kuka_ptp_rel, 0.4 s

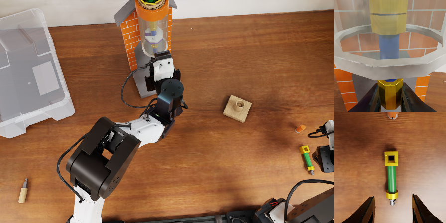R joints -58 78 50 -54 -13 -61, 165 -438 91, 26 1 -97, 6 -100 1, 35. L joints -39 119 63 52 -49 -4, 485 24 168, 98 18 -7, 18 -98 2, 20. Camera 23 29 893, 37 -3 -93, -8 -100 0

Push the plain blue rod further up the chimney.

R: GRIP(35.6)
L: PTP_REL {A1 0.03, A2 0.58, A3 0.00, A4 0.53, A5 0.00, A6 -0.02}
L: GRIP(7.9)
